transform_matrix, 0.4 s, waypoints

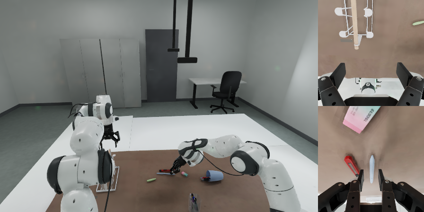R 606 5 31, 8 57 -82, -99 15 1, 32. L 513 436 337, -15 -3 -99, 5 -100 3, 88. Camera -411 180 976, 93 -7 -36, -7 -100 0
right matrix: -0.132 -0.988 0.078 0.606 -0.809 0.153 0.568 0.005 -0.573 0.012 -0.820 0.031; gripper: 0.032
left matrix: 0.987 0.051 -0.151 0.513 0.047 -0.998 -0.035 0.436 -0.152 0.027 -0.988 0.337; gripper: 0.088

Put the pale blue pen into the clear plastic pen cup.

right matrix: -0.130 -0.988 0.081 0.603 -0.809 0.152 0.568 0.004 -0.573 0.008 -0.819 0.010
